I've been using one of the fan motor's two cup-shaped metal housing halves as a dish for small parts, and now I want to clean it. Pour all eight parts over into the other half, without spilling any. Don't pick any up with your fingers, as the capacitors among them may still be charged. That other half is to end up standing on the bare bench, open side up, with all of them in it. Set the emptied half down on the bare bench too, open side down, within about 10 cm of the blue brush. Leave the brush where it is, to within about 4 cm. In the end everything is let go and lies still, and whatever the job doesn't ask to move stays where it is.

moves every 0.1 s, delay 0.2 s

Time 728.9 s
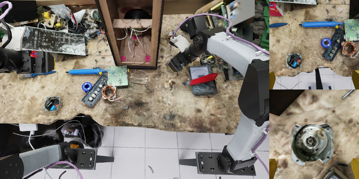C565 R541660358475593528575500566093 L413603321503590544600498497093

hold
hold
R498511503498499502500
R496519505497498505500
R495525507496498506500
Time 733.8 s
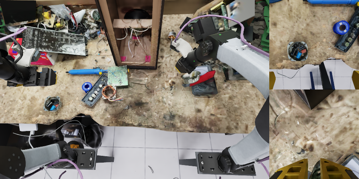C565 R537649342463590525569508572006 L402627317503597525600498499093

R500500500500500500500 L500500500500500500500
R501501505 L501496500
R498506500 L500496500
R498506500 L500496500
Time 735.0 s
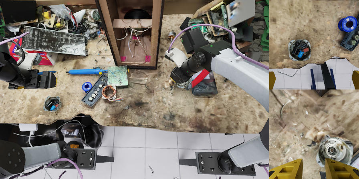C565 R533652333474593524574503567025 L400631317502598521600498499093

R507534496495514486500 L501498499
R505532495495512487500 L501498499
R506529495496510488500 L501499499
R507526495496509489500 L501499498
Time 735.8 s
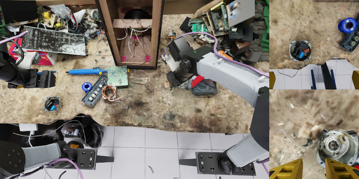C565 R534660333494597524587493549025 L400630317502597523600498499093

R506521495496504491500
R506519495496503492500
R506517495496502493500
R506515495497501493500
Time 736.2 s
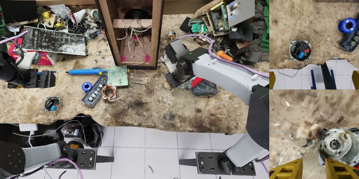C565 R534662332497597524588491546025 L400630317502597523600498499093

R505515495496501493500
R505515495496500493500
R505514496497500494500
R503507498498500496500
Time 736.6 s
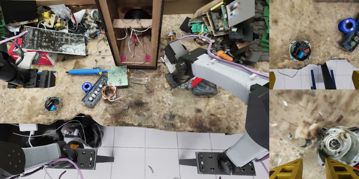C565 R534663332499597523589490545025 L400630317502597523600498499093

R503502498
R502501498
hold
hold
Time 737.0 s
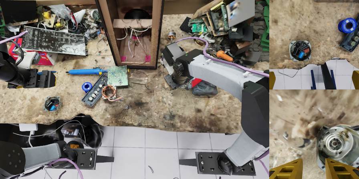C565 R535666332503598522588487545025 L400630317502597523600498499093

hold
hold
hold
hold
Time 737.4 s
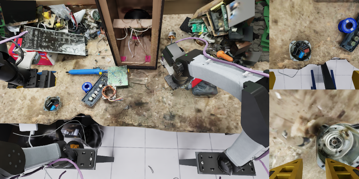C565 R535666331504598521588487545025 L400630317502597523600498499093

R499508503
R500514505
R500518506501500501500
R501518507
R501513506503500502500
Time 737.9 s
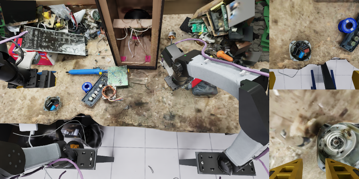C565 R536668331505598519588487545025 L400630317502597523600498499093

R501512506502500502500
R501512506502500502500
R502513506
R502513505
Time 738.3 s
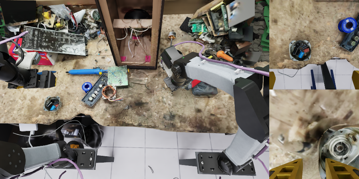C565 R535672332504598520588487545025 L400630317502597522600498499093

R503512505
R503512505
R504510504
R504508503
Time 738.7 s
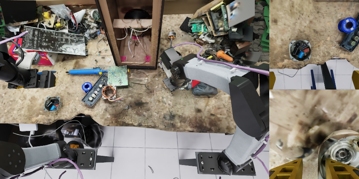C565 R535674333504598520588487545025 L400630317502597522600498499093

R504505503
R504504503
R504505503
R504504503
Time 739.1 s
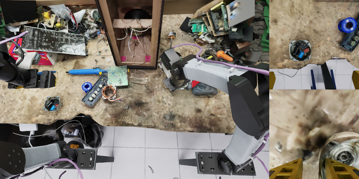C565 R535675333504598521588487545025 L400630317502597522600498499093

R504504502
R501503501
hold
hold
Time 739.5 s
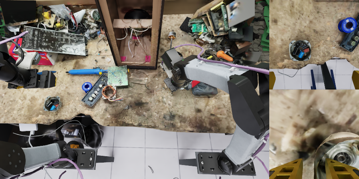C565 R536676333504598521589487544025 L400630317502597522600498499093

hold
hold
hold
R500500499500500500476
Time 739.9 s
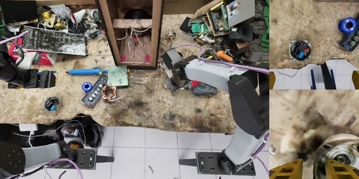C565 R536676334504597522588487545025 L400630317502597522600498499093

R500500499500500500476
R500500499500500500492
R500500499500500500495
R500500499500500500495
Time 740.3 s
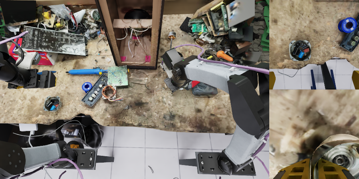C565 R536676334504597522588487545006 L400630317502597522600498499093

R500500499500500500495
R496497500
R491494500
R485490499500498501495
R479486498500495502495
R471482491500489503495
R467478486500484505495
R467477478500480506495
R469473473500477507495
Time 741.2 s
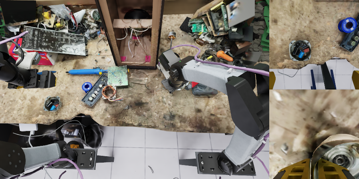C565 R530676331501598521585488552006 L400630317502597522600498499093

R472471465501476508495
R475473460501476508495
R478478456501476508495
R480481456501475508495
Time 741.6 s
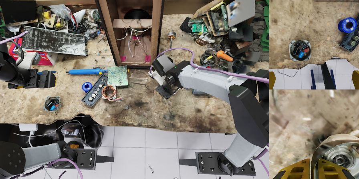C565 R523673323493598519574493567006 L400630317502597522600498499093

R483484459501476508495
R484485466502478509495
R484485477503482509495
R486486482503484510495
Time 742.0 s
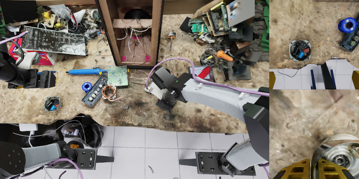C565 R520672306486598512554498584006 L400630317502597522600498499093

R486487486503485510495
R488488487503485510495
R487488489503487509495
R487488492504487509495
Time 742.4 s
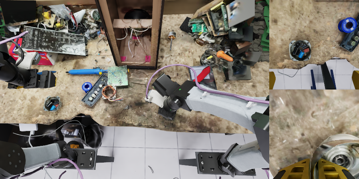C565 R520673301481598509544500590006 L400630317502597522600498499093

R487488493504488509495
R488488495503489508495
R487489496503492508495
R487491497503494507495
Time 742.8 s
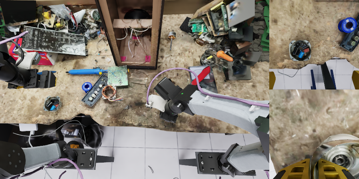C565 R520674297478597506535502594006 L400630317502597522600498499093

R488492498503496507495
R488490499503497507495
R487488501503497507495
R487487502503497506495
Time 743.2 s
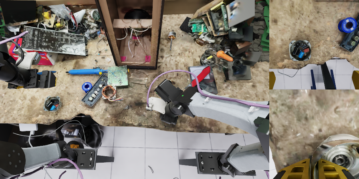C565 R520675296477597505531502595006 L400630317502597522600498499093

R488487501503497506495
R488487501503497506495
R489487502503498505495
R492490502502499504495
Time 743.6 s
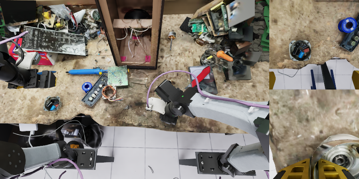C565 R519675296475597506530502595006 L400630317502597522600498499093

R495494502
R497496502
R497497503
R497497503
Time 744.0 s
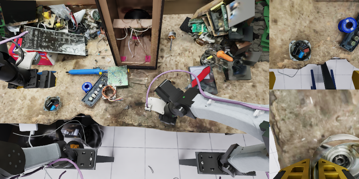C565 R518673296472596507529502596006 L400630317502597522600498499093

R498497503
R498497503
R498498502
R499499501
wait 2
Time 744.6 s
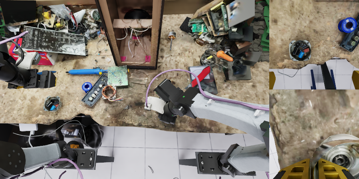C565 R517672296471596507529501596006 L400630317502597522600498499093

R500503500
R500506500
R500509500
R501510499
R503513498
R505516496
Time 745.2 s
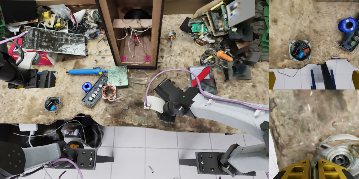C565 R516672297470595509529500596006 L400630317502597522600498499093

R506516495498500497495
R508517493497500496495
R509517492496500496495
R510517492496500495495
